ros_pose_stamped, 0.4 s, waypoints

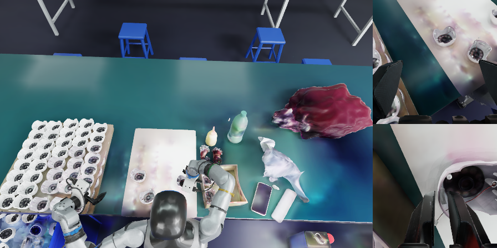R 270 -75 45, -9 4 -100, 32 95 1, 13. L 169 334 232, 70 -43 -57, -51 -86 2, 82. Camera -148 -29 1180, 57 -1 -82, 1 -100 2
right_pose: {position: {x: 0.2702, y: -0.0751, z: 0.0448}, orientation: {x: -0.162, y: -0.986, z: -0.012, w: 0.047}}
right_gripper: {position: 0.0128}
left_pose: {position: {x: 0.1685, y: 0.3345, z: 0.2319}, orientation: {x: 0.856, y: -0.230, z: 0.443, w: 0.132}}
left_gripper: {position: 0.0818}

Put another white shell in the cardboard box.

right_pose: {position: {x: 0.2690, y: -0.0777, z: 0.0387}, orientation: {x: -0.164, y: -0.985, z: -0.009, w: 0.048}}
right_gripper: {position: 0.0101}
left_pose: {position: {x: 0.1686, y: 0.3344, z: 0.2320}, orientation: {x: 0.856, y: -0.230, z: 0.443, w: 0.132}}
